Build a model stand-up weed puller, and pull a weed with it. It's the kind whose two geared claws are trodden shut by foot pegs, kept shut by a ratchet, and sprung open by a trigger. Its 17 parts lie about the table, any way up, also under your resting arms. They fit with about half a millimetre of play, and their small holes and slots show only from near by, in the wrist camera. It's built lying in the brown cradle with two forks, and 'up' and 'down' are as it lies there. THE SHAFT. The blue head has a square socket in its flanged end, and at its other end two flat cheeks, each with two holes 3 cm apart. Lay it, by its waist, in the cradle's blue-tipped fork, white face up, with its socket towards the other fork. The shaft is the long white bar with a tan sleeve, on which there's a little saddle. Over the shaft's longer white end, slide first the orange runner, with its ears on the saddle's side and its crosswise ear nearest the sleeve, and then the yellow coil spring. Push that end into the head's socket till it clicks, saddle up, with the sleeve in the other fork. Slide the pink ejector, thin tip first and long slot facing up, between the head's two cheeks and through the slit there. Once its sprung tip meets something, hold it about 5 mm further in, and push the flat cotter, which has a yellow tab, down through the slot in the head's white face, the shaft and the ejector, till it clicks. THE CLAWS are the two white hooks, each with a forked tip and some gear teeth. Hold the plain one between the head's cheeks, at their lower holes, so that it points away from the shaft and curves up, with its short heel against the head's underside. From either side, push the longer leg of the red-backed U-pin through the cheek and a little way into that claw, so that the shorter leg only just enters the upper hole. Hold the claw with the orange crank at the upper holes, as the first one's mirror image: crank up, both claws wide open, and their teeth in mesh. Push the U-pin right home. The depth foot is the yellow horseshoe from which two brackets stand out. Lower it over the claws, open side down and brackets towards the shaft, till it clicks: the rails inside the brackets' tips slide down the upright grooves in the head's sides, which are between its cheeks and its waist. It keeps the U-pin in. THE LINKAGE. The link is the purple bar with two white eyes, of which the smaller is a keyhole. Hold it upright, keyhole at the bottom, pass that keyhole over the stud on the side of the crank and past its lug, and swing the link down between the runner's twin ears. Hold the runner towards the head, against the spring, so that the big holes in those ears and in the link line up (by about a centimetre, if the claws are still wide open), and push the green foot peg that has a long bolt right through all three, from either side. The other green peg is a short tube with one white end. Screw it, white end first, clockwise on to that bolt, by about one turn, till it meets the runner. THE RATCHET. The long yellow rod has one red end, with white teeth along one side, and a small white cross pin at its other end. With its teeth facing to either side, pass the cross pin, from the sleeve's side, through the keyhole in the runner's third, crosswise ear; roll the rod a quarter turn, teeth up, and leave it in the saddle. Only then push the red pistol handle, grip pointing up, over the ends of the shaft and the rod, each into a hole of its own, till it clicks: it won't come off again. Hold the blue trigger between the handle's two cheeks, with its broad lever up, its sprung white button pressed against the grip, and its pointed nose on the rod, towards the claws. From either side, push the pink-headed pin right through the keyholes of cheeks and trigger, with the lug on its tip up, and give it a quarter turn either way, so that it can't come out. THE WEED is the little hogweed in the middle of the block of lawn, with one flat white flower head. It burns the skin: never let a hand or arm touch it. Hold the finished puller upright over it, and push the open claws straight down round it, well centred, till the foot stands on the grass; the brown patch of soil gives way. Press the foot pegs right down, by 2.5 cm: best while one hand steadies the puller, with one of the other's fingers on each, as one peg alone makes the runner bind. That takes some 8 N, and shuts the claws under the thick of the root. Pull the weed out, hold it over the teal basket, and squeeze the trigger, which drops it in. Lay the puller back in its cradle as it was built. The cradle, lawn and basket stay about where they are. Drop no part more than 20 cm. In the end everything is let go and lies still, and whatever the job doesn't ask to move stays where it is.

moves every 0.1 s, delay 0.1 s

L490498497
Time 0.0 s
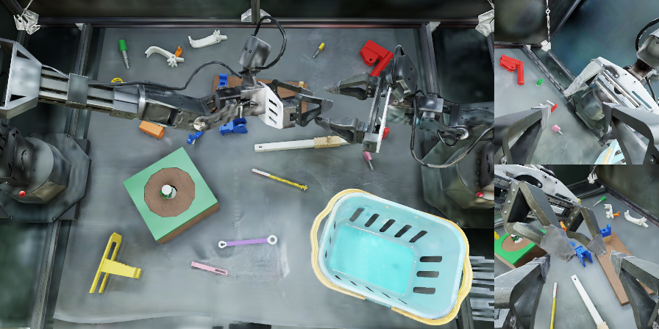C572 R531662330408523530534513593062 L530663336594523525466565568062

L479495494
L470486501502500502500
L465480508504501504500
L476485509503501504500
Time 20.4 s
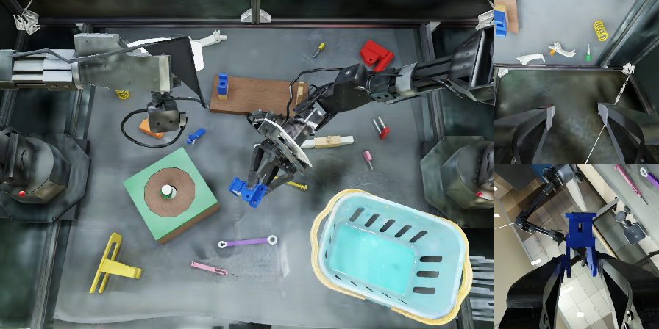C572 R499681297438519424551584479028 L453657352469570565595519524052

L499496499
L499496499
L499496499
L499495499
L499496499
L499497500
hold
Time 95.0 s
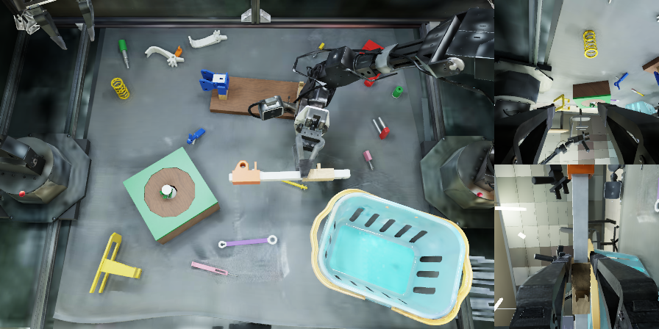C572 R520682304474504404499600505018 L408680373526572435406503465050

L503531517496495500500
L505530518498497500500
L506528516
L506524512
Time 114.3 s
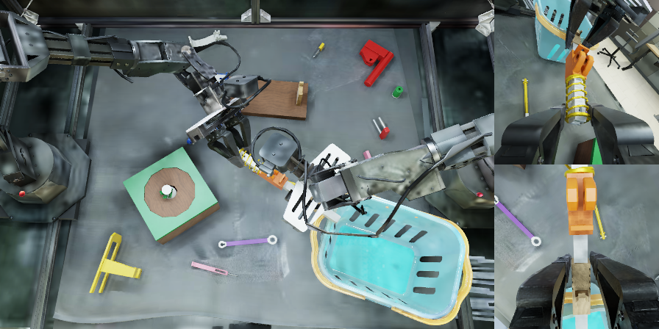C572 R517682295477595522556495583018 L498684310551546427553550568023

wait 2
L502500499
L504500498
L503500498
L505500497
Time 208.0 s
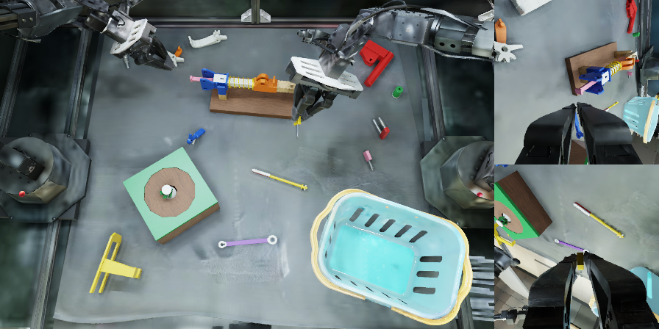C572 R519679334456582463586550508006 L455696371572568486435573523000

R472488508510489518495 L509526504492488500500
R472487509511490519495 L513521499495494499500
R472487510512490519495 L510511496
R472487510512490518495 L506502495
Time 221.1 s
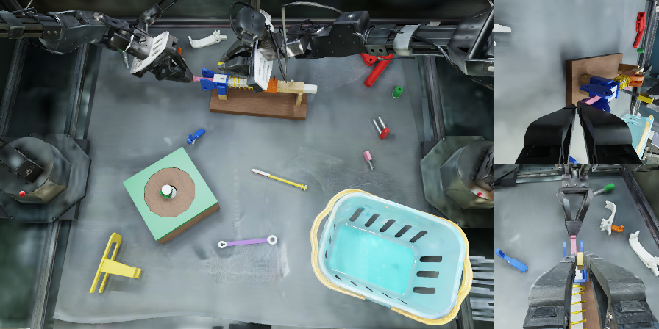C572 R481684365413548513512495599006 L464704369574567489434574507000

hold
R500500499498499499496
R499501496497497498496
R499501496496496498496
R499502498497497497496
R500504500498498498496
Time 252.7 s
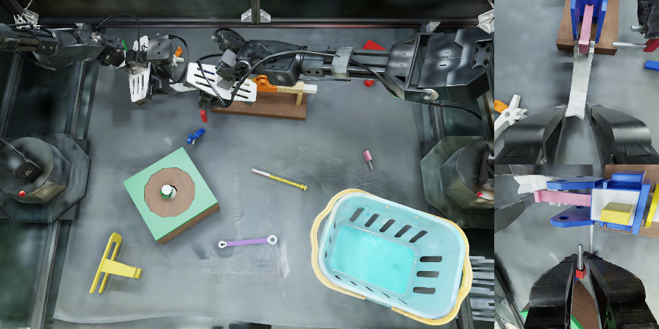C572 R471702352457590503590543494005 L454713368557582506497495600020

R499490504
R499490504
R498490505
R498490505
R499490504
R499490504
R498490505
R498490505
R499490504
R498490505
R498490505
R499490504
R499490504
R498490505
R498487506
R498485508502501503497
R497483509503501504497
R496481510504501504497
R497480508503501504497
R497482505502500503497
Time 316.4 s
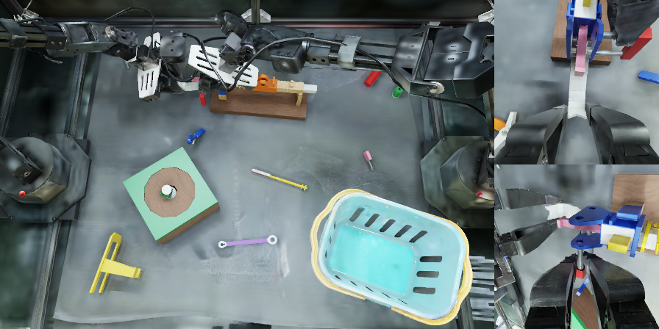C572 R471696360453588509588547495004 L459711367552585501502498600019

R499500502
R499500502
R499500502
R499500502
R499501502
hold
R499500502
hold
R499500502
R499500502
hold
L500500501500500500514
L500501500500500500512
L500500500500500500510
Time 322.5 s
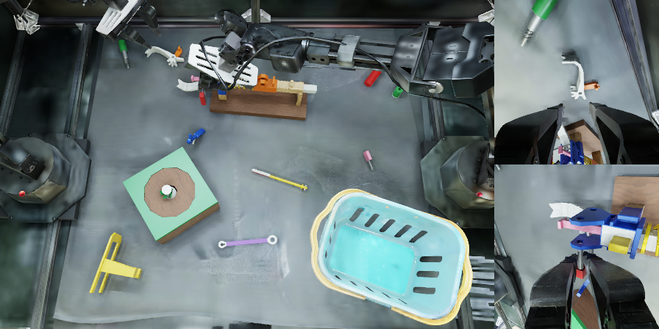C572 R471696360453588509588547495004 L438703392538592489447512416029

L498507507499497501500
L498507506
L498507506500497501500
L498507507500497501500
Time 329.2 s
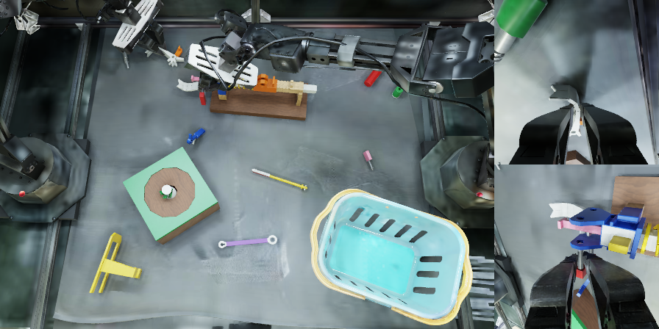C572 R471696360453588509588547495004 L440720395536593489452508412005

L500497500
L500497500
L500497500
L500497500
L500497500
L500497500
L500497500
L500497500
L500497500
L500497500
L500497500
L500497500
L500497500
L500497500
L500497500
L500497500
L500497500
L500497500
L500497500
L500497500
L500497500
L501497500
L501497500
L501497500
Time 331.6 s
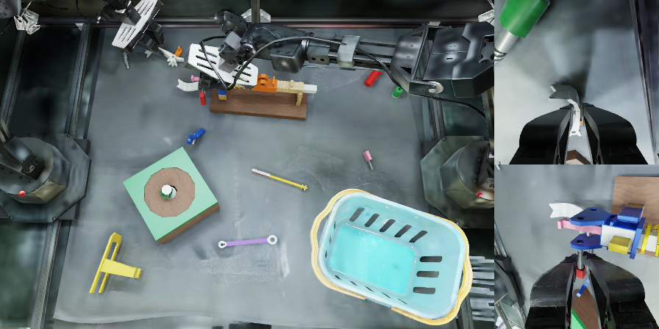C572 R471696360453588509588547495004 L439720395536593489453508412005

L500498501
hold
L500498501
L501498501
L501497501
L501485498
L501472496
L501462494
L501460493
L512463496506501496497
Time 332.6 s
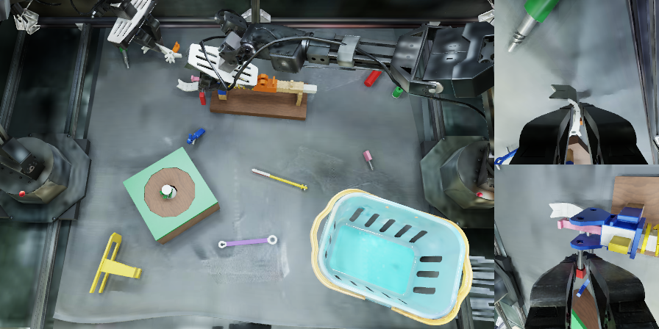C572 R471696360453588509588547495004 L439711392536593488453507412005

L523466501512501494496
L532478504516500492497
L536489505518499490497
L534495507519498490497
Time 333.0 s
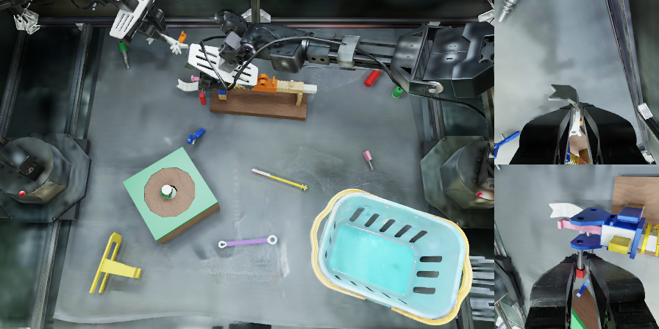C572 R471696360453588509588547495004 L447701392542591500454522414005

L532495508520498490497
L529492507521497491497
L526490507521496492497
L522488506521496493497
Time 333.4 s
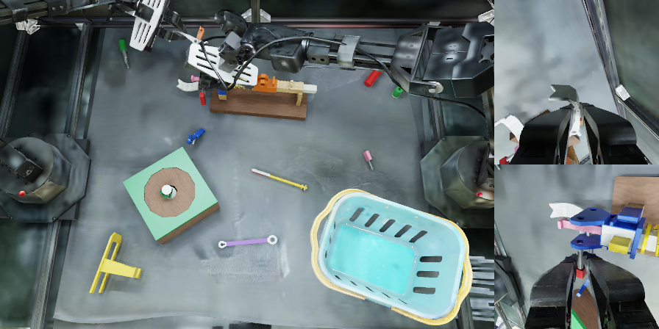C572 R471696360453588509588547495004 L458700394552583523460546421005

L518487505521495493497
L513489499518496494497
L510493491515497496497
L503487505516494497497
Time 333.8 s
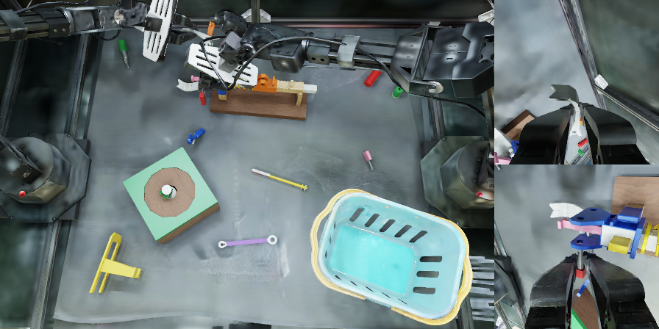C572 R471696360453588509588547495004 L464696394556571543469565431005

L498480524519494494497
L496484524514493499497
L496489508511494501497
L496494493509493501497
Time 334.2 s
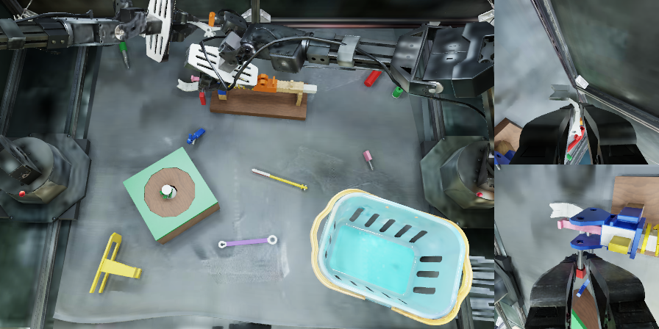C572 R471696360453588509588547495004 L464691398557560557475578443005

L493490490513490500497
L489486491516489499497
L482483496519489500497
L479483496520489502497
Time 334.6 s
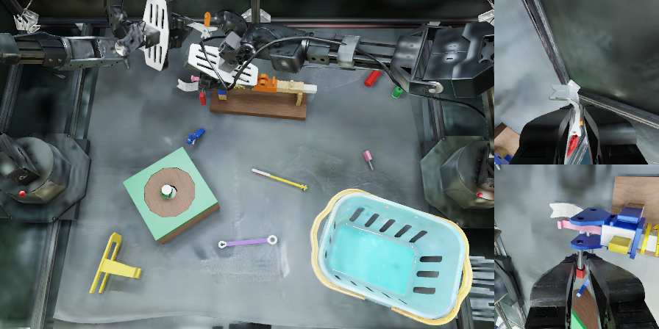C572 R471696360453588509588547495004 L461688394550550571480586453005

L480488488520492506497
L483494478520496510497
L487499472519500512497
L489502468518502514497
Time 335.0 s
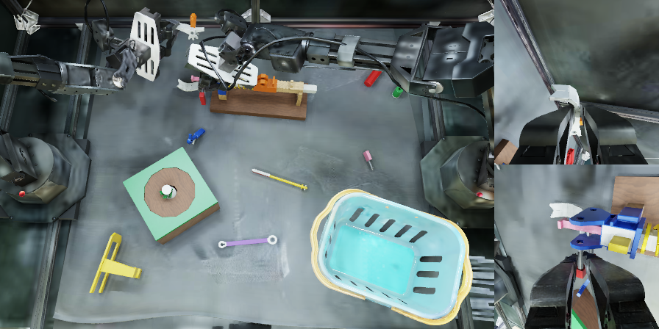C572 R471696360453588509588547495004 L454683388541534585478594472005

L489502468518503515497
L488501470518504515497
L491502481513503510497
L493501484512503510497
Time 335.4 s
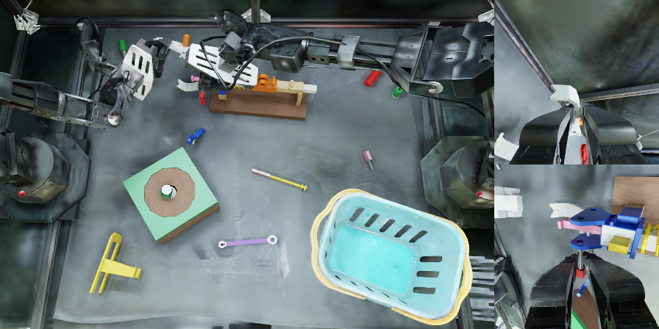C572 R471696360453588509588547495004 L451682377541522589465593493005

L492501485512502510497
L494502482512503510497
L499506488509502508497
L503510495505501506497
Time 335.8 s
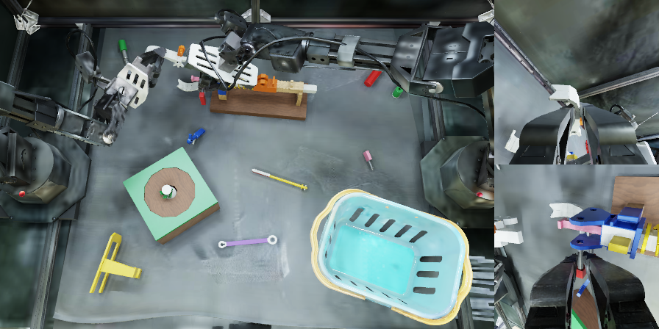C572 R471696360453588509588547495004 L449681371542514590458591505005

L504511499503500504497
L506510500502500503497
L508508499502501503497
L509507499502501502497
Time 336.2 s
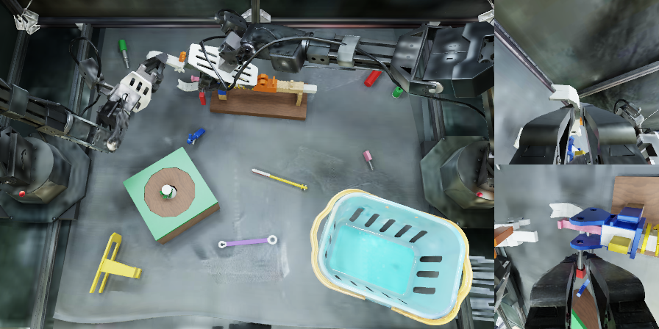C572 R471696360453588509588547495004 L450684371541514590455589508005

L509506499503501502497
L507505499
L505503500
L504501500
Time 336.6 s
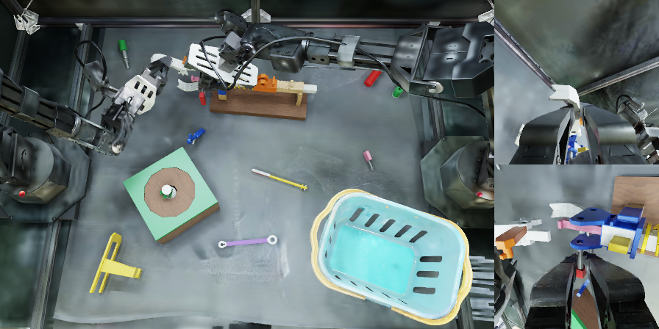C572 R471696360453588509588547495004 L451685370542513590454588509005

L504501500
L503502501
L503501501
L503501501
L503501501
L503501501
L502502501
L502501500
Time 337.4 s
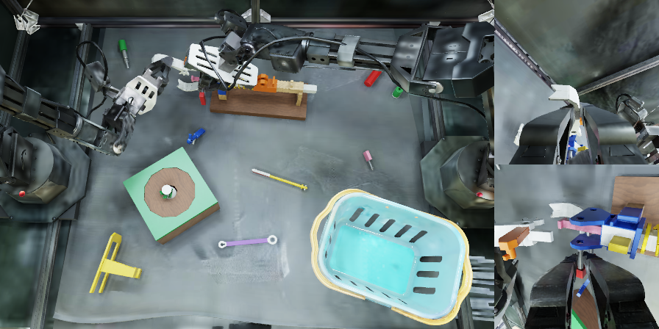C572 R471696360453588509588547495004 L452685370542512590454588510005

hold
hold
hold
hold
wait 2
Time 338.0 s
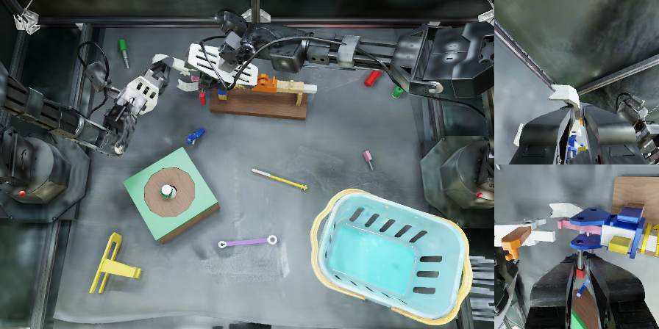C572 R471696360453588509588547495004 L452685370542512590453588510005

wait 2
L502502500500500498497
L504504499501501497497
L507504499501502496497
L507504498502503496497
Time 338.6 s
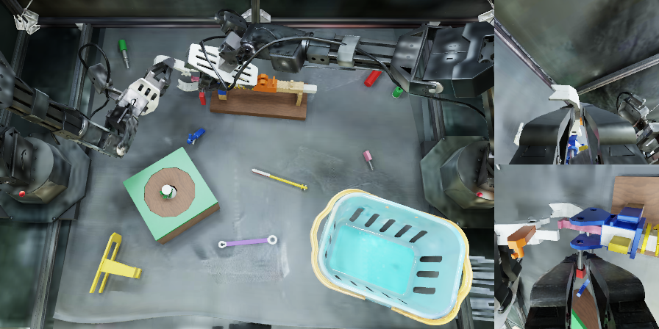C572 R471696360453588509588547495004 L453687370543511590455588511005

L507504498502503496497
L506504499502502496497
L504503500
hold
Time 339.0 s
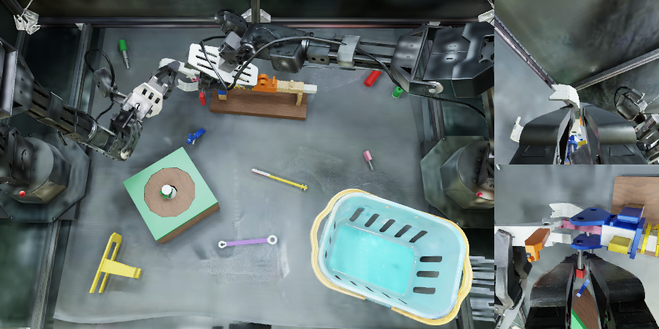C572 R471696360453588509588547495004 L456688369546507589458590515005

hold
hold
hold
hold
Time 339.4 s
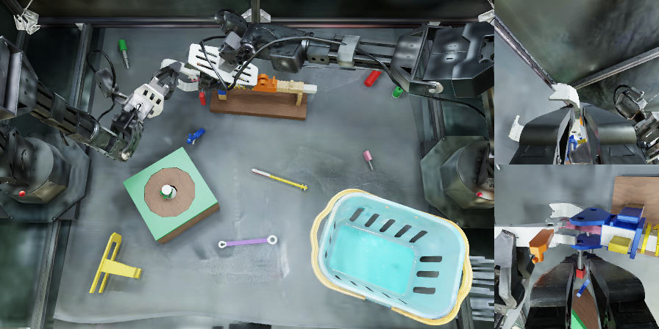C572 R471696360453588509588547495004 L456689369547506588459590515005

hold
L500500501
L501501501
L503502501
L504502501
L502502501
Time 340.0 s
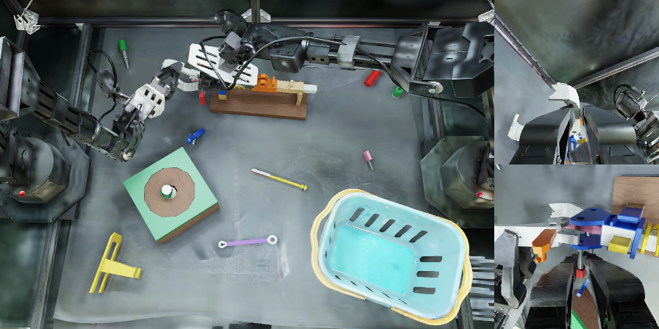C572 R471696360453588509588547495004 L457689369547506588459590515005

hold
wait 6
L501500500
L502501500
L502502500
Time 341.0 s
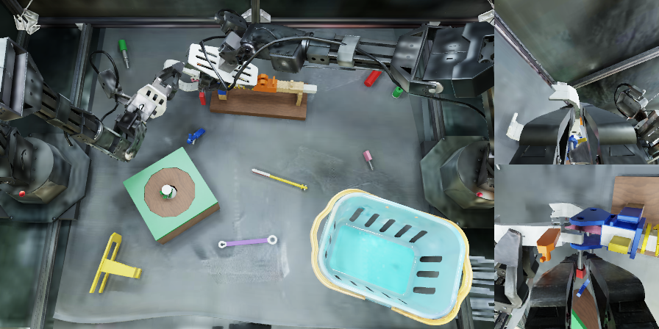C572 R471696360453588509588547495004 L458689369547506588460590515005

L503502500
L504502499
L504502499
L500500500
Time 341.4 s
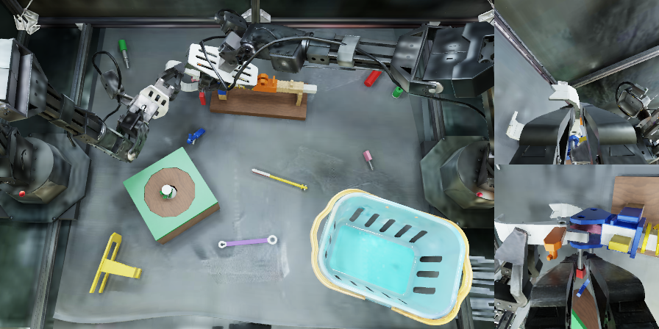C572 R471696360453588509588547495004 L459690369546506588459590515005

L500500500
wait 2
L502500498500500502497
L503500497500500503497
L504500497
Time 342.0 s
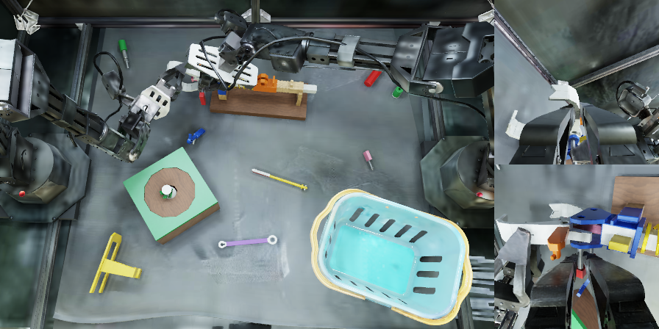C572 R471696360453588509588547495004 L459691369546507588459590515005

L504499497
L504499498
L504499498
L504500498
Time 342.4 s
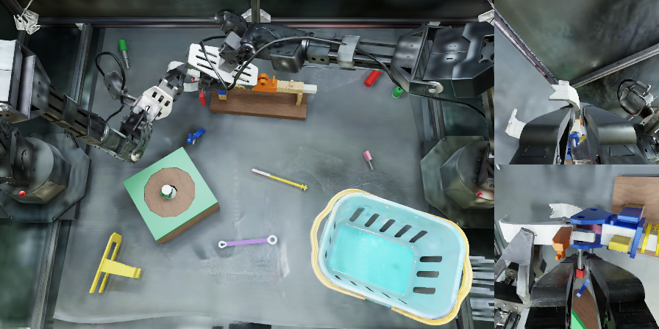C572 R471696360453588509588547495004 L460691369545507589458589514005

L504501499
L504502499
L505502499
L504502499
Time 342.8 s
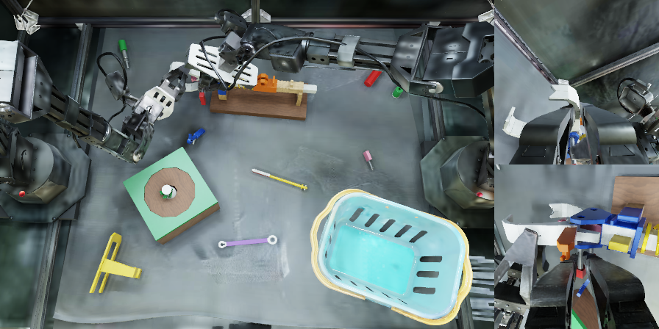C572 R471696360453588509588547495004 L461691369546507589458590514005

L503501498
hold
hold
hold
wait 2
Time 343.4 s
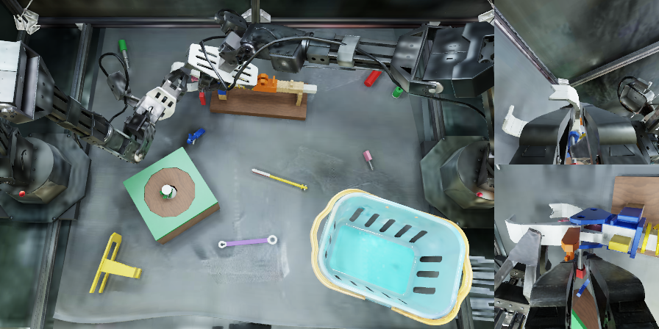C572 R471696360453588509588547495004 L461691369546507589458589515005

hold
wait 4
L501500499
L502501499501500501497
L502502499
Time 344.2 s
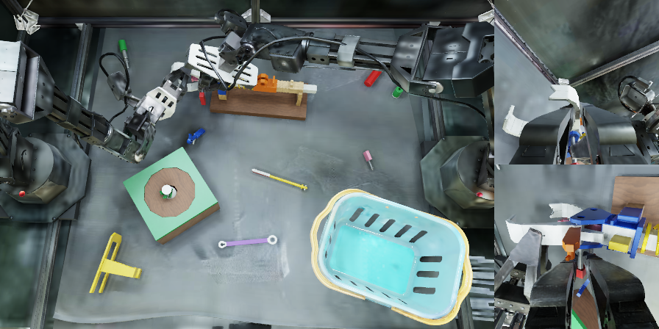C572 R471696360453588509588547495004 L461691369546507589457589515005

L502503499
hold
hold
hold
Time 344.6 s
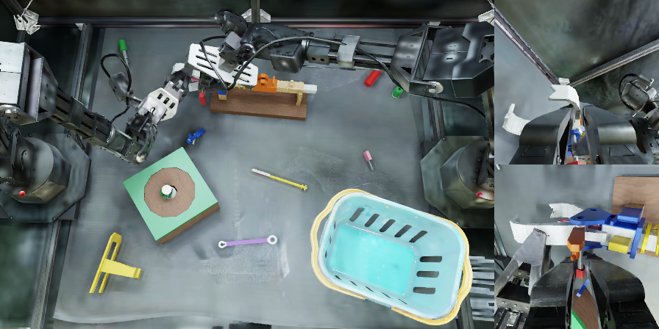C572 R471696360453588509588547495004 L462692369546508589456589515005

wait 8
R500499501
R500499501
R501500503
R501500503
R501500504500501500497
R502499506
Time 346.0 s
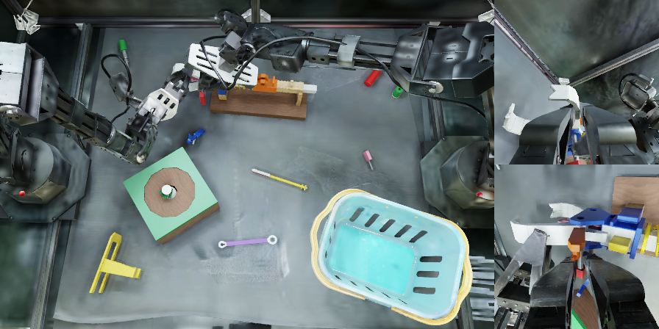C572 R471696360453588509588547495004 L462692369546507589456589515005

R502499506
R502499507
R502499507
R502500507
R502500507
R502499507
R502499506
R501500505
R501500505
R501499504
R501499504
R501499504
R501500504
R501499504
R501500504
R501500504
R501500504
R501499504
R501499504
R501499503
R501499503
R500500500
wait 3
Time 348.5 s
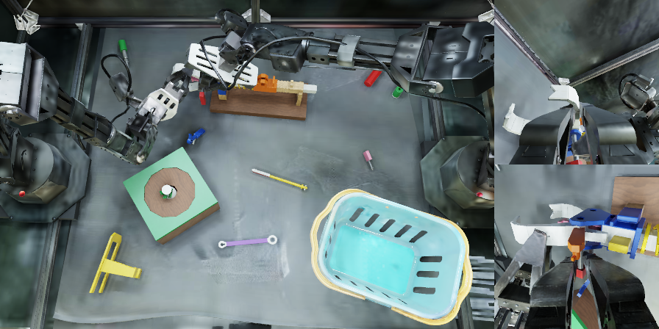C572 R471696360453588509588548494004 L462692369546507589456589515005

R499499501
R498498501
R498497501
R497497499
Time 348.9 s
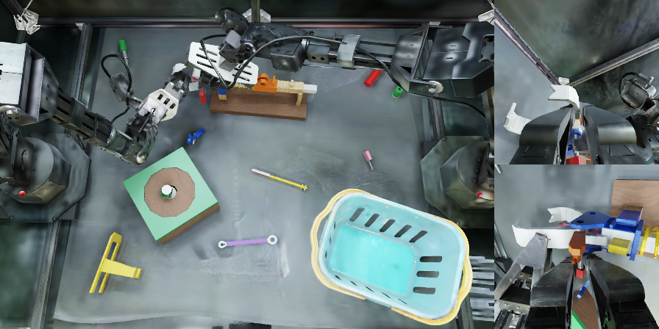C572 R471696361453588509588547494004 L462692369546507589456589515005

R498497499
R499499499
hold
R499500499
R499500500
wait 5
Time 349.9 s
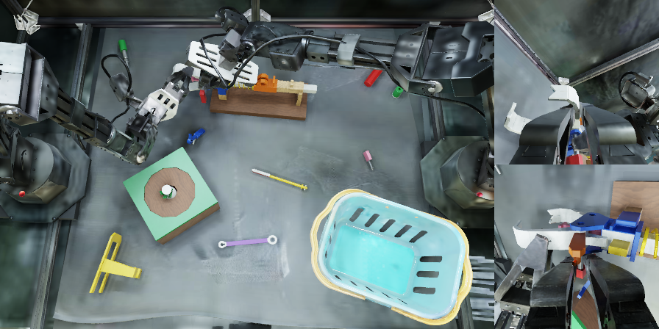C572 R471696361454588509588547494004 L462692369546507589456589515005

hold
hold
R499500498
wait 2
R500499497500500501515
R499499496500500501515
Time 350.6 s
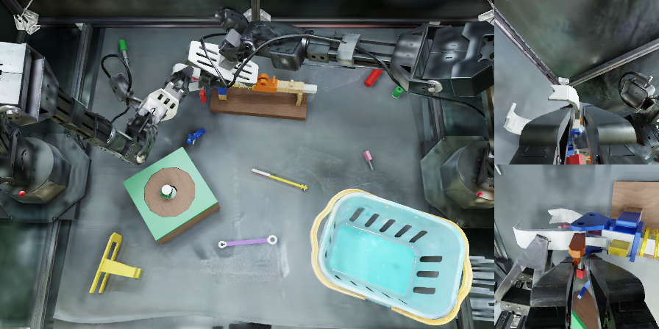C572 R471696361453588509588548494005 L462692369546507589456589515005

R500500495500500500511
R501501493
R506493491
R511485490
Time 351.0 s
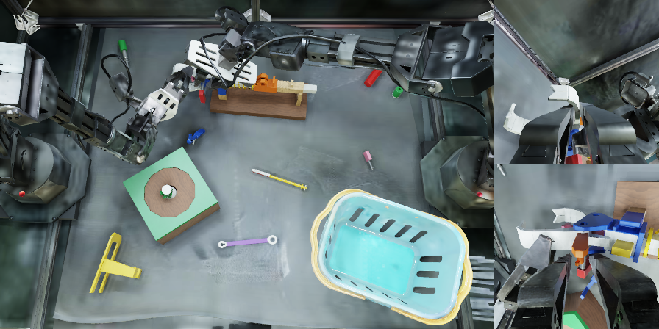C572 R471695362452587510587548493017 L462692369546507589456589515005

R511484489506496500483
R507487486511494500483
R503494483515492500494
R500497479516490500500
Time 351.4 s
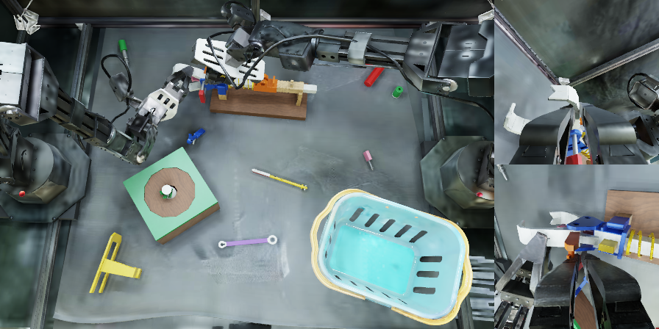C572 R475693362453587516588548499000 L462692369546507589456589515005

R500498478516490501500
R500498478517490501500
R500499480517490501500
R499498479517490500500
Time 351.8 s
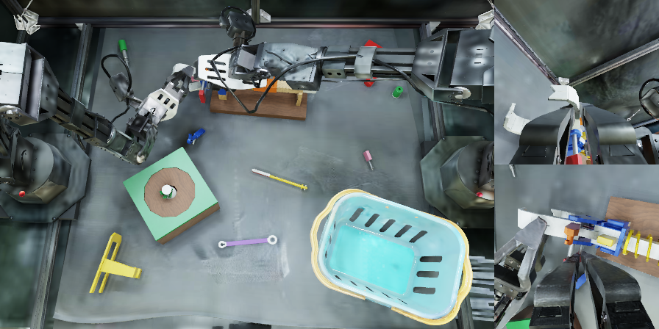C572 R475693360451582529587547517000 L462692369546507589456589515005

R500499479517489500500
R500499479517489500500
R500499479517489500500
R500499479517489500500
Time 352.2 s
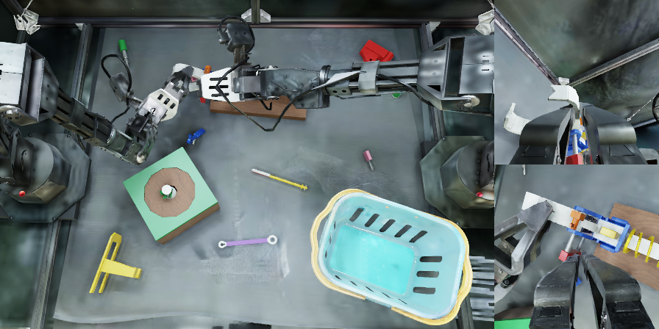C572 R476694357447575540585542533000 L462692369546507589456589515005

R499500480518490500500
R499500480519491500500
R495504483519495499500
R491508484519498499500
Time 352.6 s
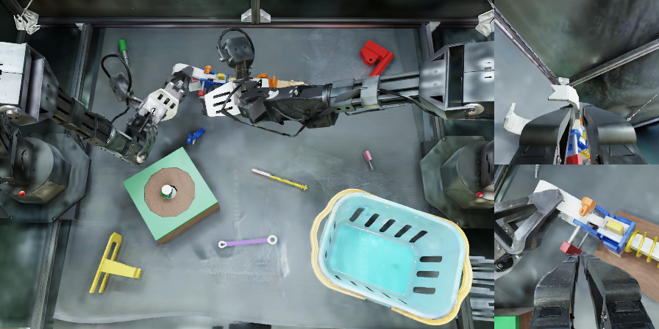C572 R476693354443565551581535547000 L462692369546507589456589515005

R490514486518501499500
R489513486516501499500
R489509488513501500500
R492505489508500500500
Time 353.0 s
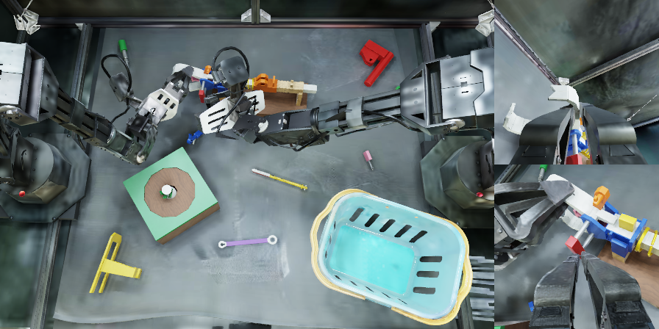C572 R473697352445555563583525550000 L462692369546507589456589515005

R493505489507501500500
R491504489508501501500
R491507488509501501500
R491506487509501501500
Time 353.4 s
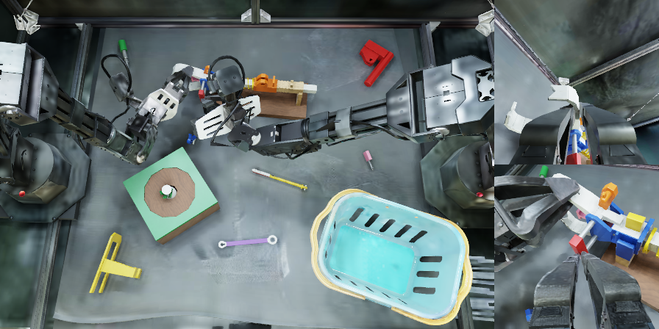C572 R471699352447549569584520550000 L462692369546507589456589515005

R493504487507501501500
R493503487504499501500
R494503486
R494502486
